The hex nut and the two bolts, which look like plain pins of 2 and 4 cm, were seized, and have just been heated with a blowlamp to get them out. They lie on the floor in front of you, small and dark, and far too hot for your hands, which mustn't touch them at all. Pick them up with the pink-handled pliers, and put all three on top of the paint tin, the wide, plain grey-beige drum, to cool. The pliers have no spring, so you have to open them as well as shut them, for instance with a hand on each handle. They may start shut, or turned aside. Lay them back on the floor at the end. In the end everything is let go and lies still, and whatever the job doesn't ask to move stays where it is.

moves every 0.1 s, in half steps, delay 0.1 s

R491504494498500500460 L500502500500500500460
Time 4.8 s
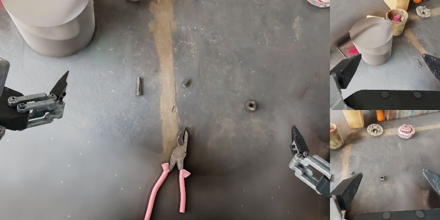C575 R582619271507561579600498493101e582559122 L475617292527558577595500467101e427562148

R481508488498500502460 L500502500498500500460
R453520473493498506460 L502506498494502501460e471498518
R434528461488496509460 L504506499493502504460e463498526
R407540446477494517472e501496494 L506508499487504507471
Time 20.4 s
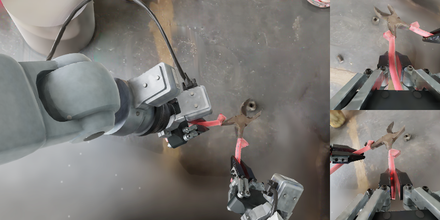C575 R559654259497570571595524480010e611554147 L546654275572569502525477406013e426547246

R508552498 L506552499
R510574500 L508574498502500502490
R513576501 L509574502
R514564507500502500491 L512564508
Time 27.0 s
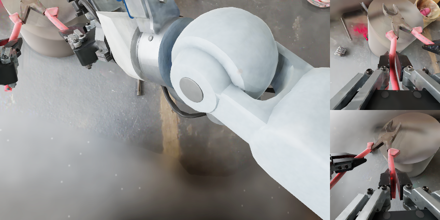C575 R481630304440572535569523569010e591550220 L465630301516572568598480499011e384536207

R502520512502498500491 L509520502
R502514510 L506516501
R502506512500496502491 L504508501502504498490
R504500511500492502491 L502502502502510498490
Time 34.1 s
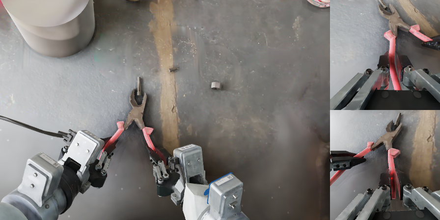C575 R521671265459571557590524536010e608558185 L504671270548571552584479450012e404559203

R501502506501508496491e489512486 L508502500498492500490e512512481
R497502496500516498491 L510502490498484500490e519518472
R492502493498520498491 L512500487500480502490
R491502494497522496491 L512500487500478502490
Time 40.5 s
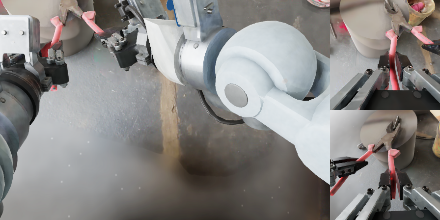C575 R494633306441571537571525566010e600542223 L479634303514573567598481500011e399555199

R504504501 L505496497
R504506499 L507498496
R504506499 L507498496
R504506497 L507496496
R504506497 L507496496
R504506499 L507498496
R504506499 L507496496
R504504499 L507496496
R504504499 L507496496
R504506499 L507496496
R504506499 L507496496
R504504497 L507496496
R504494497 L509486496
R505486495 L509476494
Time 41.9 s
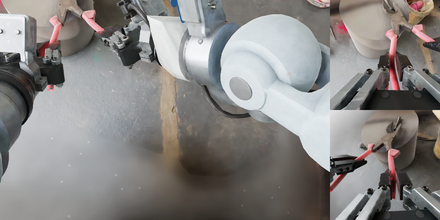C575 R494633307439571536569525568010e601540224 L478633303515573567598481498011e397554199

R515478485498502498491 L519468484
R523474475498504498491 L528466476500504498490
R546484456500510498491 L549474461500512498490
R565494439500518498491 L567484447500518498490
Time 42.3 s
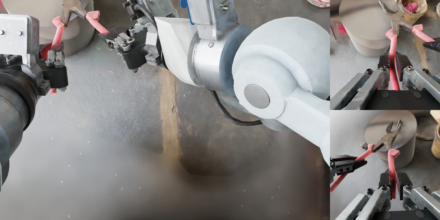C575 R497627303441571537571524566010e606538220 L481628300517573567598481496012e397553199

R582514415498530498491 L584506431500534498490
R593524407498540500491 L593516429500546498490
R588544402498548500491 L588536432498560498490
R581556407498554500491 L582548442497568496490
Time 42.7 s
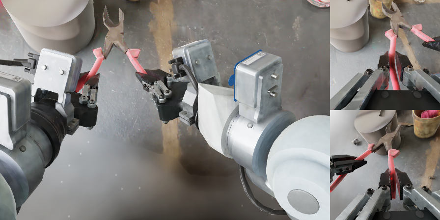C575 R513630288451571551585524547010e618541203 L497630288534572560593481469012e396552200

R568574414496556501491 L566568455498568500488e505494542
R559584422496558499491 L562580466498566500488e523508550
R545584441498548498491 L549580479498550500487
R532580457498536498491 L538574488498538500490
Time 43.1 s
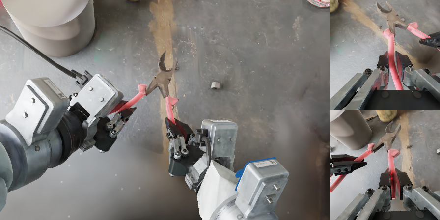C575 R527643273475571566596525509010e618549186 L511643280559572537568480430013e397550209

R521558473498522498491e468536464 L526552497500522500490
R513540483498510498491e480522474 L514534499500512500490
R506522491 L507516503
R503510493 L503504504
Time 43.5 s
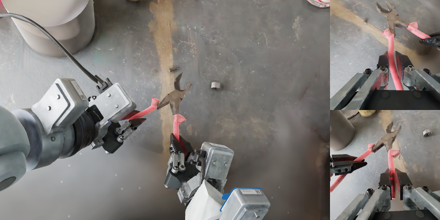C575 R530653268485571569597525495010e612556180 L516653278564572527557479420013e402553215

R501504496 L501498504
R501504496 L501498504
R501504496 L501498504
R501504496 L501498504
R501504496 L501498504
R501504496
R501504496
R501504496
R501504496
R501502496
R501502496
R501502496
R499502496
R499502496
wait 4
R494502501 L495498507
R487502507500502500491 L488498511500502500490
R473502516500508502491 L475498526502510502490
R462502524500510502491 L465498536502518502490
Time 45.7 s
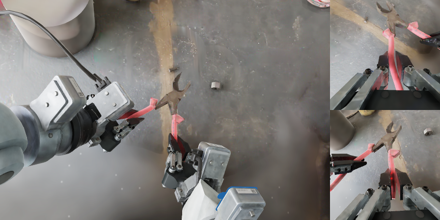C575 R529653269486571569597525494010e610557181 L514654279564572525554480419013e402552216

R459500527502512502491 L460496541502520500490
R457500528503512504491 L460498541502520500490
R468502521500508502491 L470500531500512502490
R479500515 L482500520500504502490
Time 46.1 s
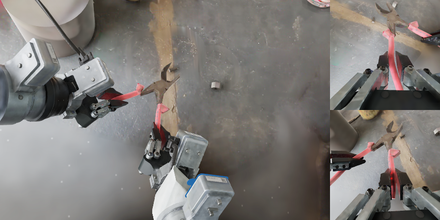C575 R521653274491570570596526487010e602562184 L507653286567572517543481412013e401548222

R489500506 L492500510
R495500503 L497500505
R496498503
R496498503
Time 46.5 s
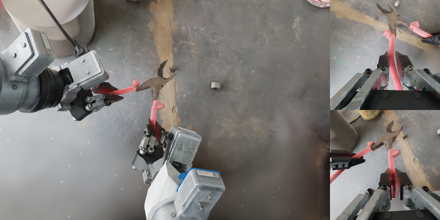C575 R520653275492571570596526486010e600563185 L506653288567573516542481411013e401547224

R496498503e494504493
R496498503e494504493
hold
hold
hold
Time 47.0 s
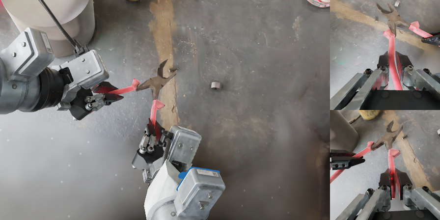C575 R520653275492571570596526486010e599564184 L505653288567573516542481411013e401548224

R498510502 L500510502
R500522502 L502522502
R505548503 L505548503500502500490
R508568507 L508568507498504498490
R509568506 L508570507
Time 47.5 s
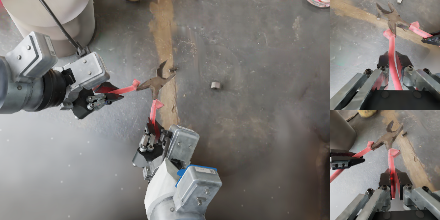C575 R520660276491570570595526486010e597565184 L506660289567572516541481411013e405550225

R512558508 L508560507498502500490
R510542510 L508542509
R511528512e487508495 L510530510
R514514516e493504495 L513516514
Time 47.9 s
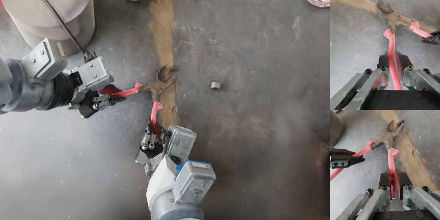C575 R522670278491571570595526486010e592567185 L508670291568572515540481410013e414555228

R515508515 L513510514
R504502511500504500491 L507504505500496502490
R497500507500508500491 L503502495500492502490
R490500502500516500491 L505500485500484500490
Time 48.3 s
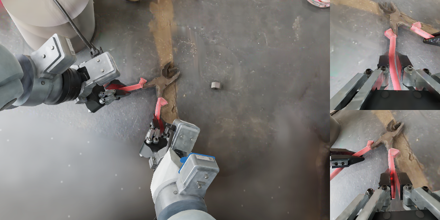C575 R524672281493571570595526484010e590568185 L510671294567573517542482411012e417556228

R486500503500522498491 L508500478500478500490
R484500503498524498491 L511500473500478502490
R487498505498524498491 L513500473498478502490
R491498504500520498491 L513500475498484500490
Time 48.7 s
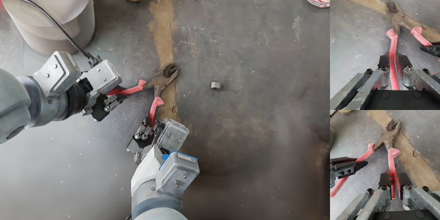C575 R521672281504571570592525469010e582571185 L510671293562573528556484419011e414558222

R493500504500514498491 L510500478500490498490e499514465
R497500505500506500491 L508500482e499510476
R501498504 L512500481
R503498505 L515498483
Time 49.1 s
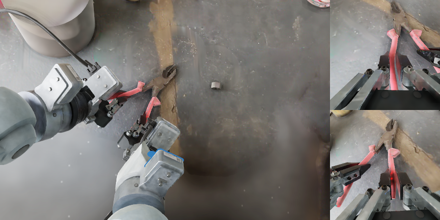C575 R519672281510572569590524462010e577572186 L510672292559573534563485423011e413560217

R505498505 L515498483
R505498505 L515500483
R505498503 L515500483
R505498503 L515500483
R505498503 L515500483
R505498505 L515500483
R505498505 L515500483
R505498505 L515500483
R505498505 L515500483
R505498505 L515500483
R505490503 L515492483496500499490
R505482503502498500491 L515484483
R503460505502492500491 L512460481498496498490
R503442504500488500491 L510444479500490498490
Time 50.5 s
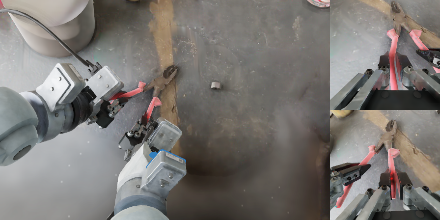C575 R519670280509572569590524463010e579571185 L510669291558574534564485425011e412559216

R499414506502478502491 L506414480499480496490
R495394507502468502491 L501396477497472496490
R482378514500454502491 L490380480499458496490
R472370520500444502491 L478372482500446498490e480508406
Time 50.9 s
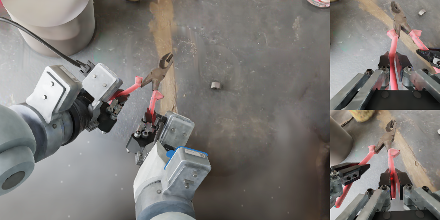C575 R519654280495573568595523482010e594566186 L507653289550575544578484439011e405558207

R454380532502438502491e575442537 L461382492500440498490e499516406
R440394543502434502491e552446552 L450396504501436496490
R420420556500438502491 L433422520501440496490
R405436565500442502491 L421438531499444494490
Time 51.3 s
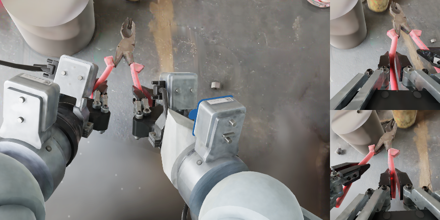C575 R509633287466574558594524526010e607554196 L495633289525575561597485480011e404560191

R395462563500454502491 L412462537499454496490
R396478561502464502491 L412480539502464498490
R411494545500474500491 L427496530500476498490
R427500534500484500491 L443502522500486498490
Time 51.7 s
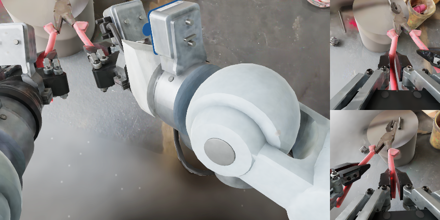C575 R489626299449573545581524553010e600549214 L476626297505575566598484511011e407562185

R449504521500492502491 L464504514500494498490
R468504511500494500491e480478539 L481504506498498498490e500500492
R483500506e492478528 Le505504493
R493498504 L506500501
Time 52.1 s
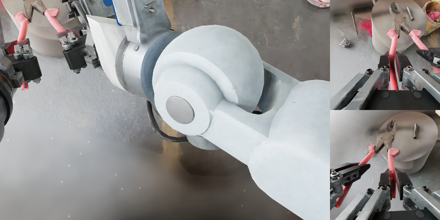C575 R480627303446573541577525558010e593547223 L468627300501575566597484517011e406561184

R496498501 L510500498
R496498499 L510500498
R496498499 L510500498
R496498499 L510500498
R496498501 L510500498
R496498501 L510500498
R496498499 L510500498
R496498499 L510500498
R496498501 L510500498
R496498501 L510500498
R496498499 L510500498
R494506499 L508508498
R494516501502500502491 L508518498502502500490
R492524500505500503491 L505526497504502499490
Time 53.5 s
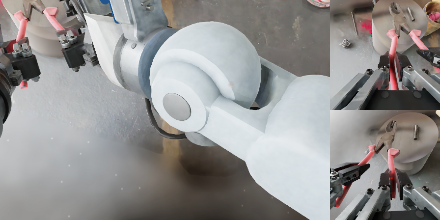C575 R480628304446573541577524559010e593546224 L467627301501575566597484517011e406562184

R493530495 L507532494504502499490
R493524497502500502491e491498506 L507526494
R494516499e494496509 L507520494
R496506501502494500491 L505510497502508498490
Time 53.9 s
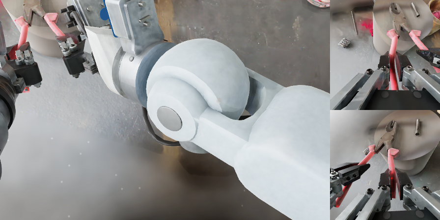C575 R480633303445572543577523559010e591546224 L467632301500573568597484517011e406561183

R501502504500490502491 L504504497502512498490
R503498505500486502491 L497502496500518498490
R506498507500482502491 L497502496499520496490
R504498507500484502491 L495500497500518498490
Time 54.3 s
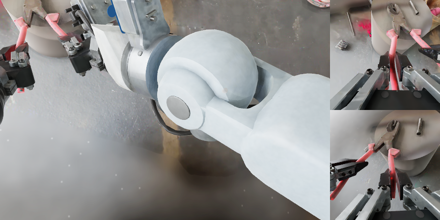C575 R480634304442572538572524565010e592544226 L466633301507572569598482509011e402558183

R504498507500486502491 L497502496500516498490
R501498506500492502491 L500502498500510500490
R497496505
R496496503 L504500497
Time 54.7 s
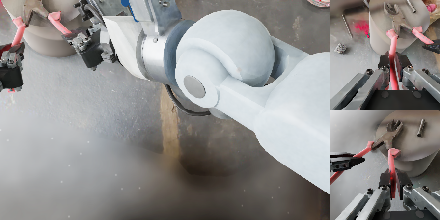C575 R481634305438571533566525571010e592541229 L465633301513572568598481501011e397554184

R496496503 L504500497
R496496503 L504502497
R496496503 L504500497
R496496503 L504500497
R496496503 L504500497
R496496503 L504502497
R496496503 L504502497
R496498501 L504502497
R498498500 L505502497
R498496500 L505502497
R498486500 L505492495
R498476498 L505480493
R510468490 L518472486
R523468481 L530472477
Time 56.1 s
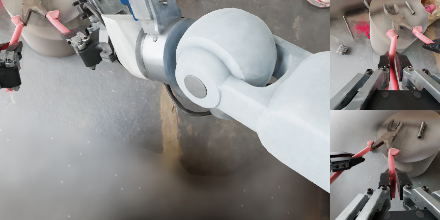C575 R482631304438571533566524571010e594541228 L465631300513572568598482500011e396554184

R552476466500504500491 L560482465499504496490
R576484455500506500491 L585488456500506498490
R603496446498508500491 L609500446498510498490
R617502445500512500491 L622506448498514498490
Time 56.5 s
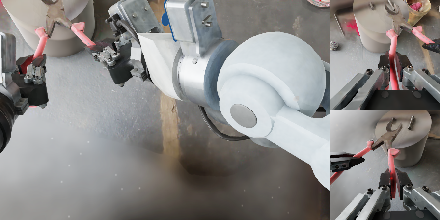C575 R494628297439571535568524569010e606538221 L477627294515572568598482497011e400557182

R623510441500512502491 L626516447498518498490
R623516441500512502491 L625522445500522498490e554534495
R622528439500514500491 L623532445497526496490e551530498
R620534438500514500491 L619540444495526497490
